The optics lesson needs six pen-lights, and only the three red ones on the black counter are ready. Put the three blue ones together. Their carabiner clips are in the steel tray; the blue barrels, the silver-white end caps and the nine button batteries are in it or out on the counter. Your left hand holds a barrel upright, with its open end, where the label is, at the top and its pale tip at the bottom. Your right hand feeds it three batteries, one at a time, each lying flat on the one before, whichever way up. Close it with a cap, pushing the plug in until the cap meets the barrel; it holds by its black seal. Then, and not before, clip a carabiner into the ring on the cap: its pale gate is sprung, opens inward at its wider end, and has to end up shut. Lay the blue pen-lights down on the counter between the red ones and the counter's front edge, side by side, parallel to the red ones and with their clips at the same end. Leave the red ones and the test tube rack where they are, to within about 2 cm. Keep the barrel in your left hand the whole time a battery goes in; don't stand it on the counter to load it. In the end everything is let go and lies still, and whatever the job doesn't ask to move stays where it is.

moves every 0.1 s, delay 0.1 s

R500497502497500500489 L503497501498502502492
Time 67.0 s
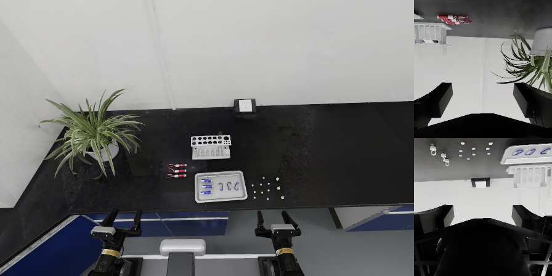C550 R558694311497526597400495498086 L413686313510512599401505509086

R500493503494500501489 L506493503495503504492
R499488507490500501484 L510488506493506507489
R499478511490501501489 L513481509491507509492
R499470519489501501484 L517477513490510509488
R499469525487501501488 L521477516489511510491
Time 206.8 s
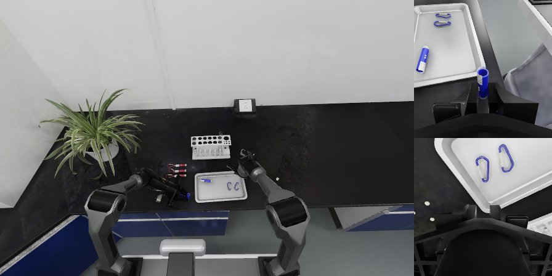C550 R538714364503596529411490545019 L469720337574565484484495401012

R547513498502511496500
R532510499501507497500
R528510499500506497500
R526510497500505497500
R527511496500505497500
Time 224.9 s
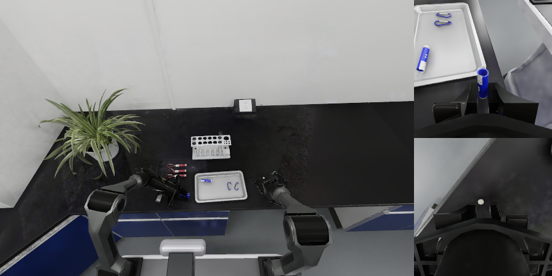C550 R568727340519596521433497574020 L468720337574565485484495401012

R500513494495500500500
R500508496497500500500
R500508496497500500500
R500508496497500500487
R500508496497500500487
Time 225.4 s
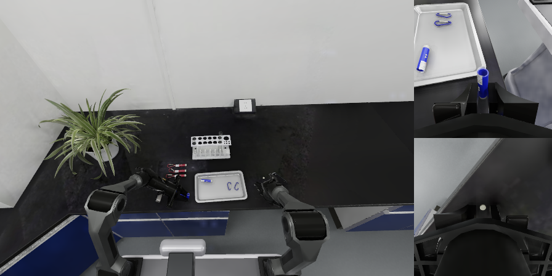C550 R568729339519596519433499574020 L468720337574565485484495401012

R499507496497501501494
R499507496497501501500
R499507497
R498507497
R498507496
R498507496
R497492499502500501500
R496477503507499501500
R484470511508495502500
R472467519507490502500
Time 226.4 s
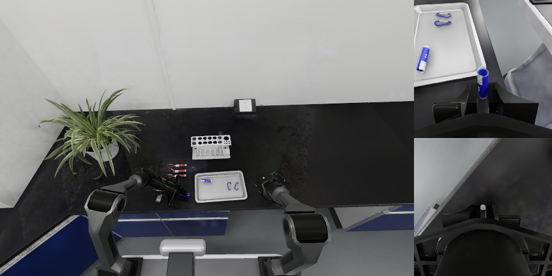C550 R568726340519596522432497573007 L468720337574565485484495401012

R463472522504488502500
R461475522502487503500
R461479520501488503500
R460483517500488503500
R458486515499488503500
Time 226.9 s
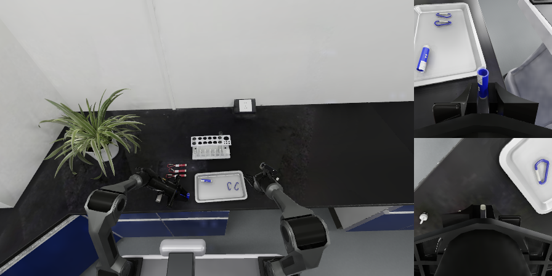C550 R554717348512595529421492560007 L468720337574565485484495401012

R458486514499487503500
R456486511498487503500
R455486509498487503500
R455487508498487503500
R454487505498487504500
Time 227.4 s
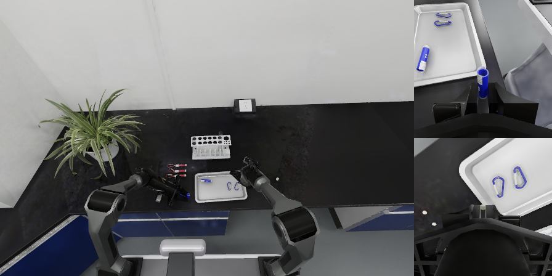C550 R537714353505596527411491545007 L468720337574565485484495401012

R453487503498486504500
R453486502498486504500
R453486500499486505500
R453485497499487505500
R453485495498487505500
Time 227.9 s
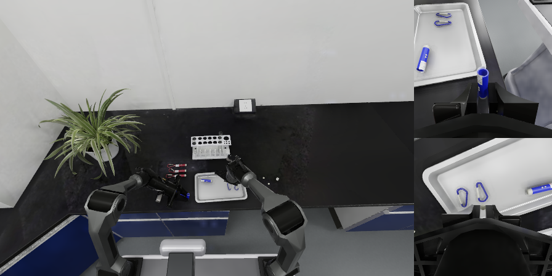C550 R519712354497597523404490528007 L468720337574565485484495401012

R452485493498486505500
R452485491498486505500
R453485490498486505500
R453484488498486506500
R453483486498486506500
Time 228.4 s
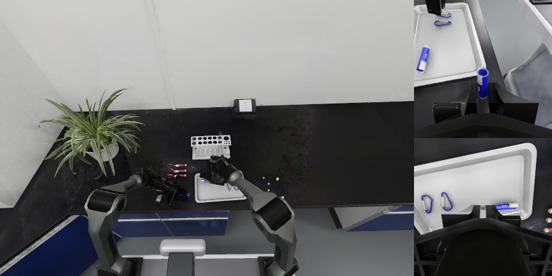C550 R501711352490598518401488509007 L468720337574565485484495401012

R454483484498486506500
R455483482498486506500
R456483481498486506500
R462483482498487506500
R467483483498489506500
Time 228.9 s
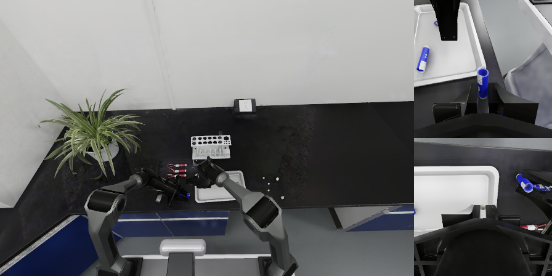C550 R485710346484598511402485491007 L468720337574565485484495401012

R472484485498491506500
R475484487499493506500
R479483488499494505500
R483483490499495505500
R486484492499496505500
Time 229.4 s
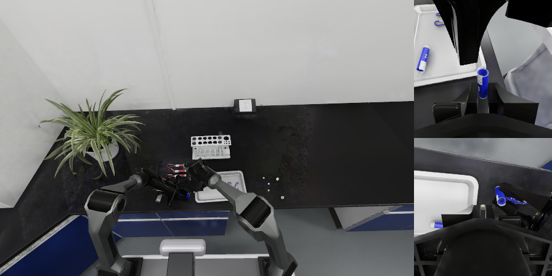C550 R476710342481598507403483481007 L468720337574565485484495401012

R487485493500497505500
R486486493500497505500
R486486493500497505500
R485486494500497505500
R486485494499497505500
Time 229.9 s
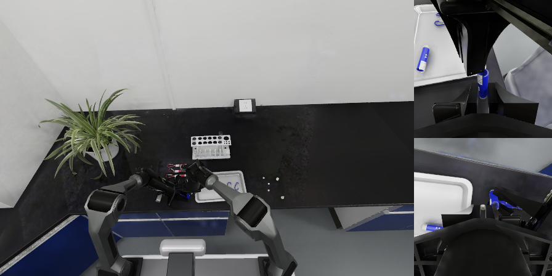C550 R473711341481598505404483478007 L468720337574565485484495401012

R489484494499498505500
R492485494499498505500
R492485494500499505500
R492485494500499505500
R492485494499499505500
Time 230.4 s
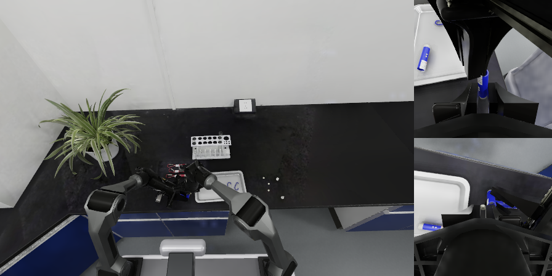C550 R472711341481598505404483477007 L468721338574566485484495401012

R493486495500499505500
R495487496500499504500
R498489499
R500494501
R501497502
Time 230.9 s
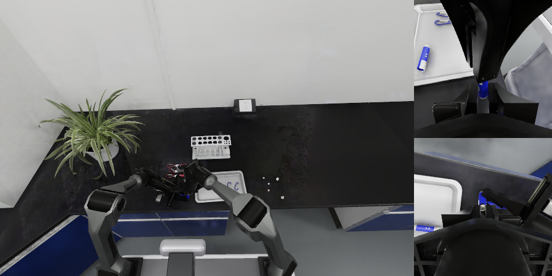C550 R470709339477597503405478476007 L468721338574566485484495401012

R501499502
R501499502
R501499502
R501500501
R502500501
R502500501
hold
R501501501
R501501501
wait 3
R501505501499501499500
R502509501
R502511501498501498500
R501511500
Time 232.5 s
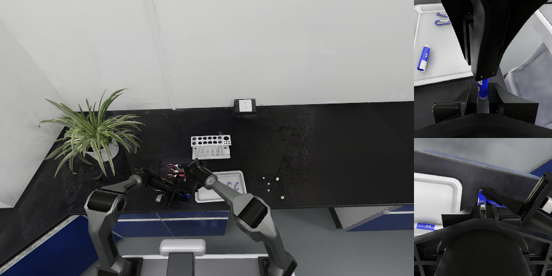C550 R470708339477597504405478476007 L468720338574566485484495401012

R501513500498500498500
R501513499498500497500
R501511499
R500509499
R500507499
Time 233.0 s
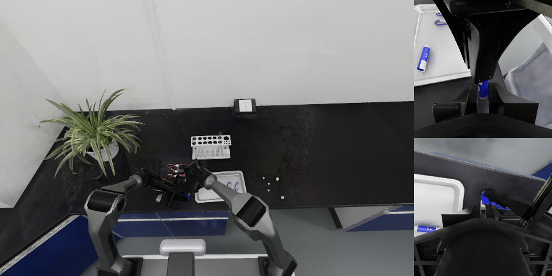C550 R471710340479598503405480476007 L468720338574566485484495401012

R499506499
R499505499
R498504500499501500500
R497503501
R497503501
R498503501
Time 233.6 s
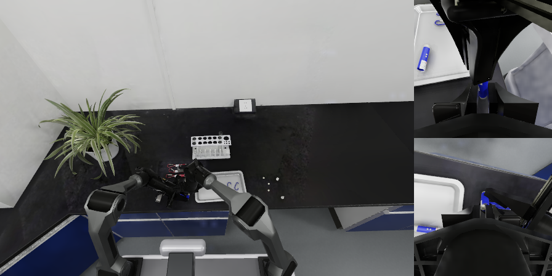C550 R470711340479598502405480476007 L468720338574566485484495401012

R499503500
R499503499
R500503499
R500503500
R500503499
R500503499
R500503499
R500502499
R500502499
R500502500
R500502500
R500502499
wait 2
R500497500501500501500
R499492500502500502500
R500491498
R502490497
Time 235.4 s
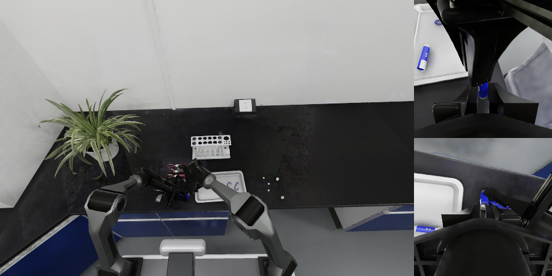C550 R470711340479598503405480477007 L468721338574566485484495401012

R501490497
R501490497
R500490498
R500490498
R500490498
R500490498
